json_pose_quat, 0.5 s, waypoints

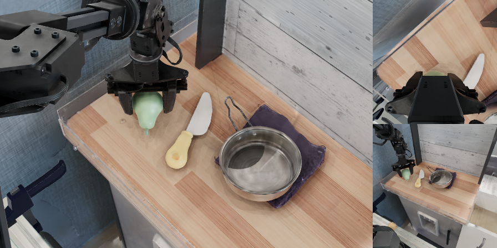R 274 172 38, -3 -1 -100, 81 -58 -2, 39. Camera 38 -185 609, 36 43 -83, 76 -64 0
{"arm": {"position": [0.274, 0.172, 0.038], "rotation": [0.003, -0.889, -0.457, 0.017], "gripper": 0.039}}

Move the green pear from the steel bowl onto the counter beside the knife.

{"arm": {"position": [0.278, 0.191, 0.031], "rotation": [0.001, -0.887, -0.461, 0.014], "gripper": 0.032}}
